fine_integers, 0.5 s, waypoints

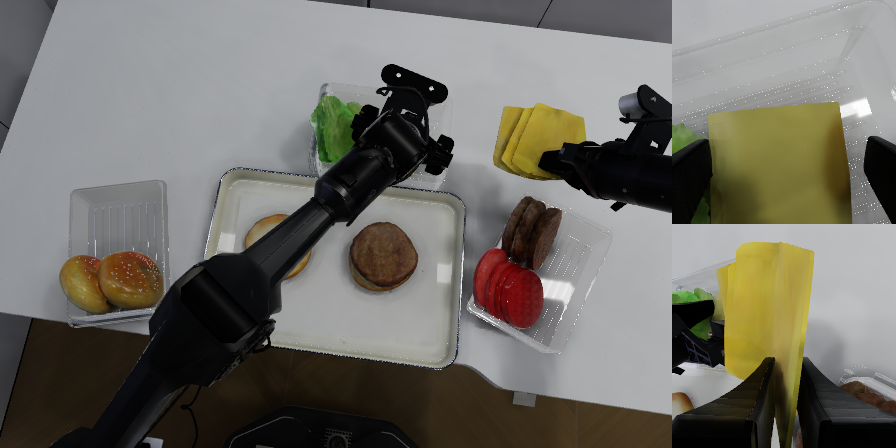R 456 -212 149, 42 53 -74, 3 -82 -57, 12. L 519 -28 42, 51 -11 -86, -27 -96 -4, 88. Camera 142 17 755, 30 5 -95, 15 -99 0
45564,-21183,14879,-24718,1326,-5561,1213,51940,-2849,4205,29615,-4209,8327,8796

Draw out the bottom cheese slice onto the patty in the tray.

45559,-21185,14875,-24720,1316,-5570,746,52076,-2568,3548,29563,-4211,8259,9302
